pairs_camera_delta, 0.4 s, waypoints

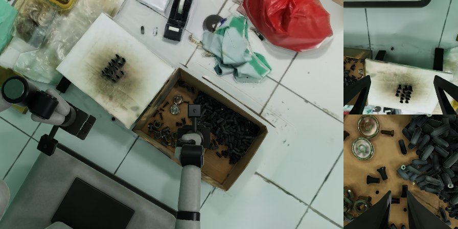R 68 50 1419, 0 -27 96, 100 1 0, 22. L -272 14 1190, 3 12 99, -87 -49 9, 89. Camera 1462, 0 -8 -100

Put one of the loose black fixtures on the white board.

R: position x=+11 y=+2 z=+16 rotation rx=-0.1 ry=+0.8 rz=+3.4 grip=+6
